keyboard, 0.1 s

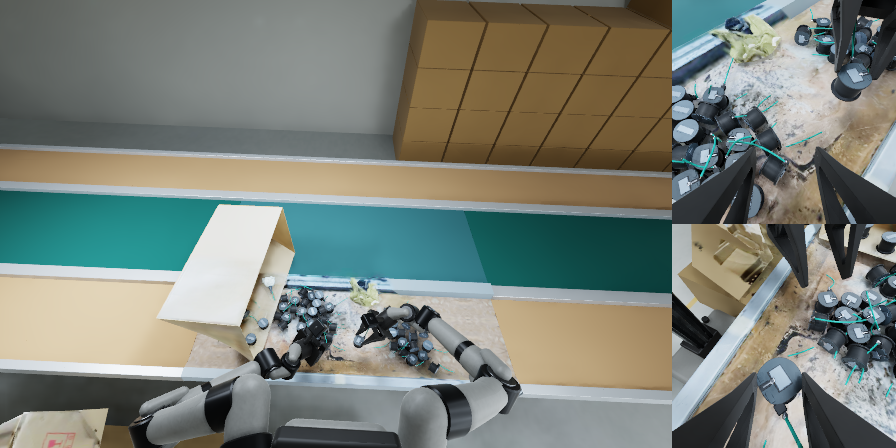R 112 1052 444, -71 63 -32, -42 -1 91, 35. L -15 1050 438, 62 57 53, 65 0 -76, 46. Camera 1165, 2 74 68, 100 -2 0

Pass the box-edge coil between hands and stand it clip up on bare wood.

R> d7 f10 s5 e1 x35 L> a8 f5 k1 q2 j1
